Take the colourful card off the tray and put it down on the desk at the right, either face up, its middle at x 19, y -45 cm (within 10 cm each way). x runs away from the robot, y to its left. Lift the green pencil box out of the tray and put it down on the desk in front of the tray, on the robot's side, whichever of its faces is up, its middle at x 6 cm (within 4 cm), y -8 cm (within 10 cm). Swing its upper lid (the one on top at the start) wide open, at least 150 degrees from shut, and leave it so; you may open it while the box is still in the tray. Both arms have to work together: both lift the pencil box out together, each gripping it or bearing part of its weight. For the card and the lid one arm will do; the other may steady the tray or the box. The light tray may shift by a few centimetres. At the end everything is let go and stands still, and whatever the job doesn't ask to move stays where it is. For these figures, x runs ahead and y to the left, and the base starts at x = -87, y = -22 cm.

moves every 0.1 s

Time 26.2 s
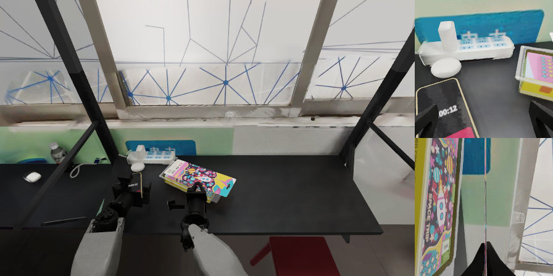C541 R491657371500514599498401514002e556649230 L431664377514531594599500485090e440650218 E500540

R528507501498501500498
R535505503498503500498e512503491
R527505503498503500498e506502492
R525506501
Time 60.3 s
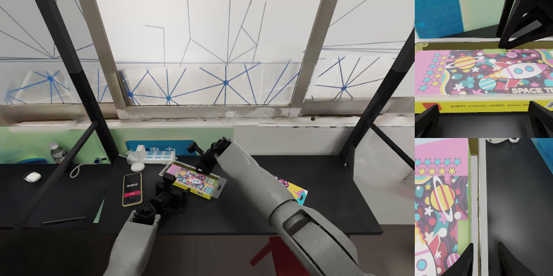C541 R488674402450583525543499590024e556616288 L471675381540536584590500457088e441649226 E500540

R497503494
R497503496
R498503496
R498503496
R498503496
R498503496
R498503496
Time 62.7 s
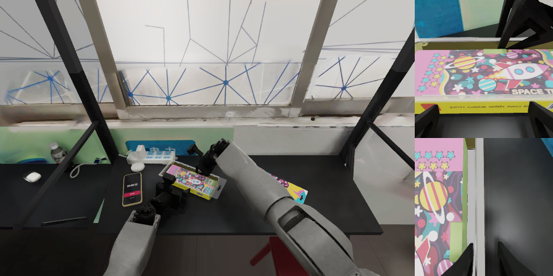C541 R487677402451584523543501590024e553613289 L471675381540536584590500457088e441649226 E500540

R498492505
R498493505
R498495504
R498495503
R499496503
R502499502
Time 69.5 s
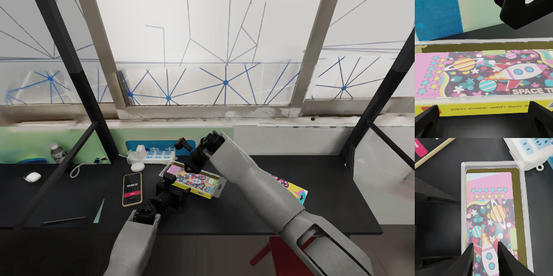C541 R478656388449583523542501591024e564620284 L472675381540536584590500457088e441649226 E500540

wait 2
R510504507498501494500 L498500494
R520508513495501488500 L497500487500501500500
R524508518494501486500 L500499486
R521504519496501489500 L503500488
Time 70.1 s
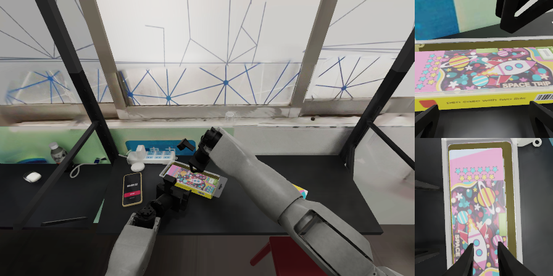C541 R485660392463591518543500590024e564614290 L473673378542535584590500456088e441649223 E500540

R515504514496501491500 L503499492
R507504506497500495500 L502500495
R503504504498500496500 L501501496
R504506502498500496500 L501501495
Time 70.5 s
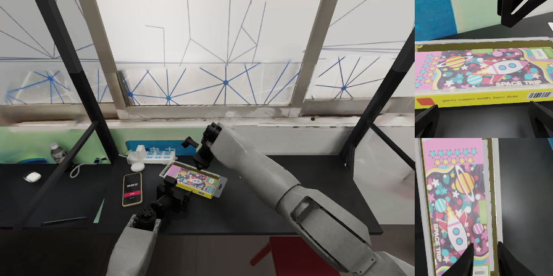C541 R490663395471594515544500590024e562609294 L474672376542535584590500456088e441650221 E500540

R505506503498500496500 L502501495
R504502504498500497500 L501501496
R504502505498500497500 L502502496
R502502504498500497500 L503501496
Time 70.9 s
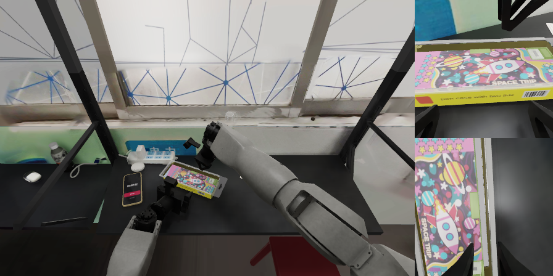C541 R493665397475596512544500590024e561606296 L474672375541535584590500456088e441650220 E500540

R502503503498500497500 L503501496
R501502502499500497500 L502502497
L501502498
L500502499
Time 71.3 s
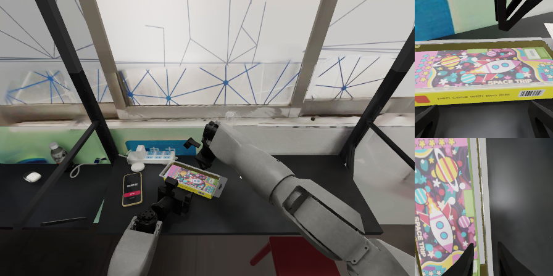C541 R494665398478597511545500590024e559604297 L475672374542535584590500456088e441650219 E500540

R498500499 L500502499
R498501499 L500502499
L500503499
L500502499
hold
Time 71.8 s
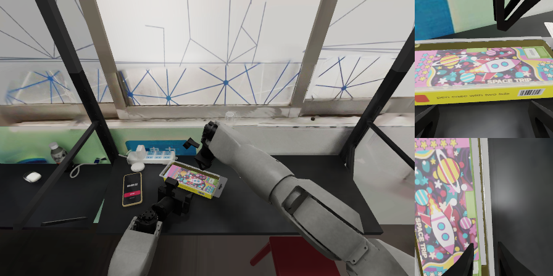C541 R494665398478597511544500590024e558604297 L475672374541535584590500456088e441650219 E500540

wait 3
B506499505
B510497509
B514494512
B516493514
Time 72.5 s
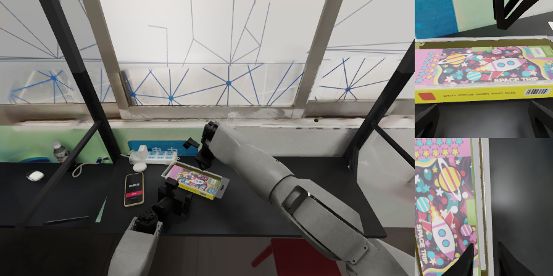C540 R495667405478597511544500590024e560605305 L477674381541536584590500456088e444651226 E500540

B516491514
B516491514
B516491514
B516491514
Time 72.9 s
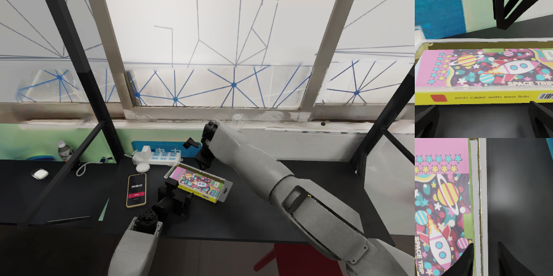C539 R491667400479597511545500589024e555605299 L473674377542536584589500455088e438651222 E500540

B512493509
B508495505
B505496502
hold
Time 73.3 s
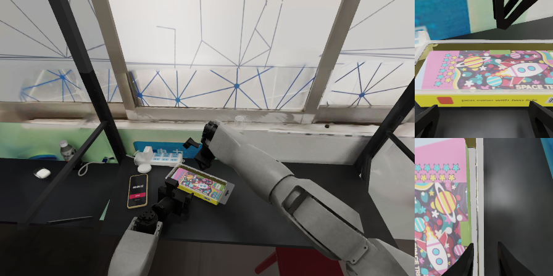C540 R494667401479597511545500589024e558605300 L475674377542536583589500455088e440652223 E500540

hold
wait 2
R501504499 L502503503
R501506499500499500500 L503505504
R500508498 L504506505
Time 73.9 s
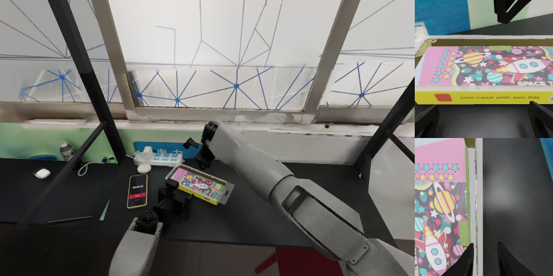C540 R494667401478597511545500589024e557605300 L475676377542537583589500455088e440652223 E500540

R500507498 L505502504
R500508498 L504499506
R499510498 L504499506
R499510498 L504499507
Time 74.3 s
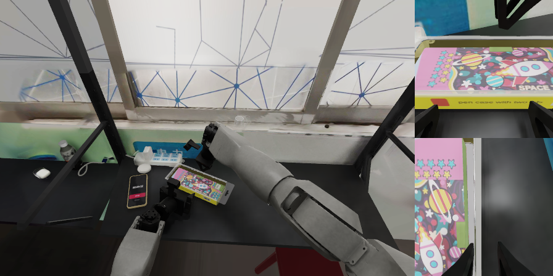C540 R492672399479597511544499590024e555608298 L474679377541537583590500456088e440654222 E500540

R499508498 L504498504
R499504498 L502499502
R499502499 L502499501
R499502499 L502499501
R500502499
R499502499 L502499501
R499502499
hold
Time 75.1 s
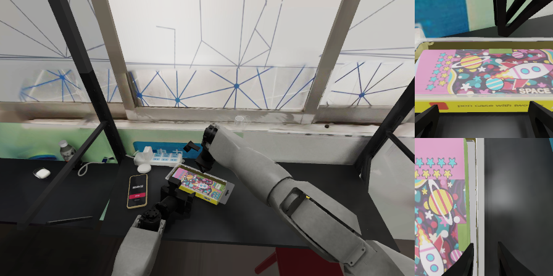C540 R491673398479597511544500590024e555608297 L475679377541536584590500456088e441654223 E500540

hold
hold
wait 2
R501505500
R500509500
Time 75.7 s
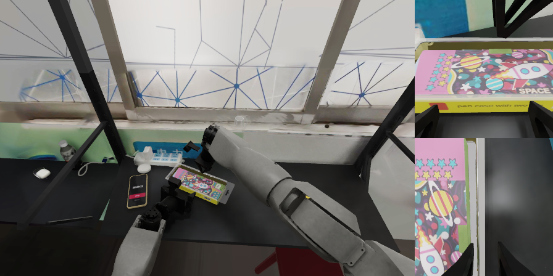C540 R491674398479597511544499590024e554608297 L475679377541536584590500456088e441654223 E500540

R500512500
R500511499
R499507499
R499507499
